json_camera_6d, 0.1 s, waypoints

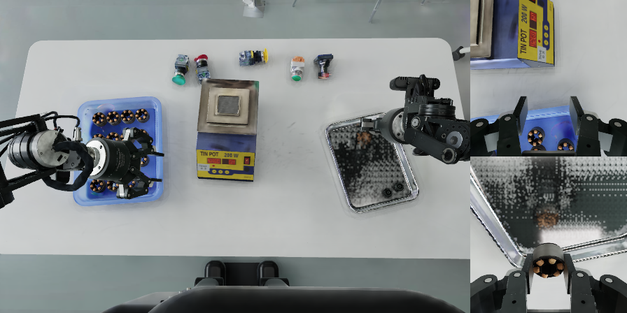R 349 -74 850, 4 -8 100, -100 -6 4, 34. L -167 23 743, 46 13 88, -6 99 -11, 51. Camera 859, -3 -28 -96
{"right": {"position": [0.349, -0.074, 0.850], "rotation": [-0.061, 0.995, 0.084, -0.997, -0.064, 0.037], "gripper": 0.034}, "left": {"position": [-0.167, 0.023, 0.743], "rotation": [0.883, 0.004, -0.469, -0.063, 0.992, -0.110], "gripper": 0.051}}

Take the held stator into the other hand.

{"right": {"position": [0.327, -0.079, 0.802], "rotation": [-0.064, 0.989, 0.133, -0.996, -0.055, -0.065], "gripper": 0.022}, "left": {"position": [-0.138, 0.015, 0.719], "rotation": [0.806, 0.029, -0.591, -0.071, 0.996, -0.047], "gripper": 0.051}}
